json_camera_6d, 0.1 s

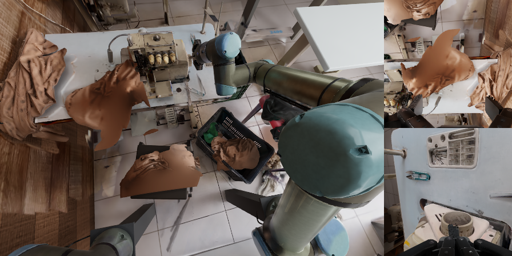R 2 -349 733, -37 -30 88, 10 93 36, 0. L -386 -13 254, -14 -20 97, -99 12 -12, 88. Camera 702, 8 -30 -95
{"right": {"position": [0.002, -0.349, 0.733], "rotation": [0.924, -0.222, 0.312, 0.101, 0.927, 0.361], "gripper": 0.000}, "left": {"position": [-0.386, -0.013, 0.254], "rotation": [0.090, 0.972, 0.215, -0.986, 0.117, -0.116], "gripper": 0.088}}

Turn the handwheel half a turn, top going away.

{"right": {"position": [0.000, -0.349, 0.735], "rotation": [0.924, -0.223, 0.311, 0.102, 0.927, 0.361], "gripper": 0.000}, "left": {"position": [-0.386, -0.013, 0.254], "rotation": [0.090, 0.972, 0.215, -0.986, 0.117, -0.116], "gripper": 0.088}}
